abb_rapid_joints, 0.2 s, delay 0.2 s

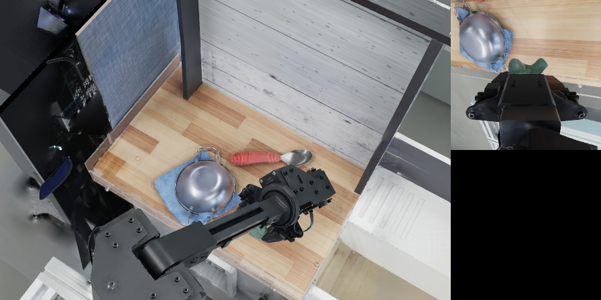R joints -18 11 22 19 74 -25, 267 -37 80, -16 37 -91, -8 -93 -36, 41. Camera 5 -153 858, 38 25 -89, 54 -84 0
MoveAbsJ [-18.3,11.0,21.8,18.8,74.0,-25.1], vmax, fine, tool0;
g_MoveTo 41.4;

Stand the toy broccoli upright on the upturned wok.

MoveAbsJ [-15.3,16.0,17.2,31.6,84.5,-21.1], vmax, fine, tool0;
g_MoveTo 36.6;
